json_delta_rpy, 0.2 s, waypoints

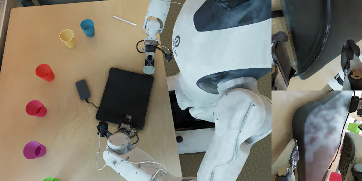R 177 -117 37, 16 89 -42, 6 42 91, 51. L 312 144 38, -19 -58 -79, -25 -75 61, 60. Camera 291 335 993, -3 -35 -94, -100 10 0

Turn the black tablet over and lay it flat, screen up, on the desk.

{"right": {"position": {"x": -18.7, "y": 7.3, "z": 5.6}, "rotation": {"roll": 1.5, "pitch": 0.0, "yaw": 0.4}}, "left": {"position": {"x": -21.7, "y": -20.4, "z": 3.7}, "rotation": {"roll": -2.0, "pitch": 0.9, "yaw": -2.9}, "grip": 0.48}}
